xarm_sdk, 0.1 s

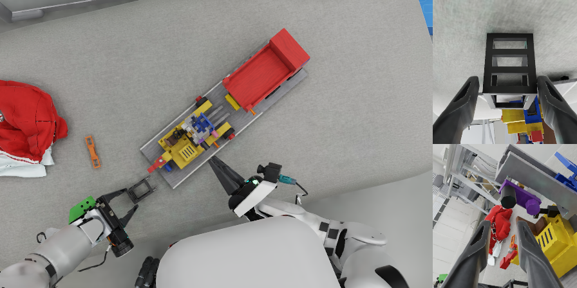R 247 -11 118, 88 47 1, 25 -43 -87, 19. L 214 196 28, 30 -47 -83, 93 35 13, 41. Camera 204 9 1023, 9 -3 -100, -22 -97 1
right.set_servo_cartesian([246.7, -11.3, 118.3, -89.0, -30.0, -62.5])
right.set_gripper_position(399)
left.set_servo_cartesian([213.7, 196.3, 27.9, 171.0, 32.5, 105.9])
left.set_gripper_position(837)

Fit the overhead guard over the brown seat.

right.set_servo_cartesian([246.5, -11.2, 118.2, -89.1, -30.0, -62.4])
right.set_gripper_position(415)
left.set_servo_cartesian([215.2, 195.2, 25.7, 170.8, 33.3, 105.8])
left.set_gripper_position(849)
